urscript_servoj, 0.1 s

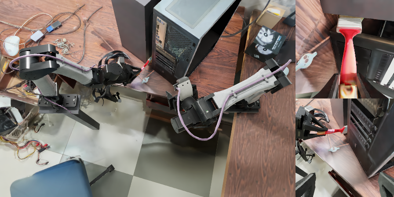R joints 115 100 82 -68 59 86, -5 -117 222, 77 39 -51, 46 -89 0, 74. L joints -78 101 37 36 -16 -104, 140 54 92, 45 -76 -46, 31 -35 89, 20. Camera -287 -6 979, 30 1 -95, 1 -100 -1
servoj([2.0045, 1.7392, 1.4288, -1.1945, 1.0367, 1.4940]) # right
rq_move(43) # right
servoj([-1.3568, 1.7667, 0.6524, 0.6218, -0.2854, -1.8075]) # left
rq_move(199) # left

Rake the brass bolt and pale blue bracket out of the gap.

rq_move(41) # right
servoj([-1.3523, 1.8080, 0.6510, 0.6988, -0.2732, -1.7824]) # left
rq_move(255) # left
